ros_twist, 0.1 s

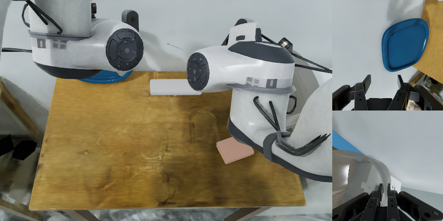R 464 -345 297, 46 -77 -44, 25 -37 90, 14. L 557 179 295, 70 38 -61, -65 -2 -76, 64. Camera 4 6 852, 49 -6 -87, -3 -100 5

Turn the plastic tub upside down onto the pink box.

right_twist: {linear: {x: -0.018, y: 0.001, z: -0.125}, angular: {x: -0.64, y: -0.32, z: 0.05}}
right_gripper: {position: 0.000}
left_twist: {linear: {x: 0.000, y: 0.000, z: 0.000}, angular: {x: 0.00, y: 0.00, z: 0.00}}
left_gripper: {position: 0.064}
